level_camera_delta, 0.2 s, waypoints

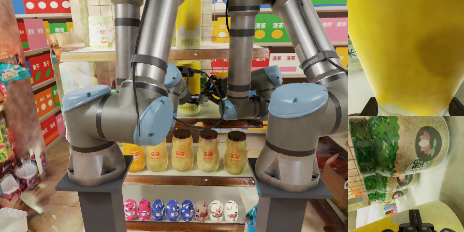R 111 297 1036, -79 36 50, 23 93 -30, 0. L 49 323 988, 25 54 80, 96 0 -30, 87. Camera 380, -1 36 93, 100 2 0

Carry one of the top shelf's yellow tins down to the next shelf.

R489501499500499500499 L494498501501500499460
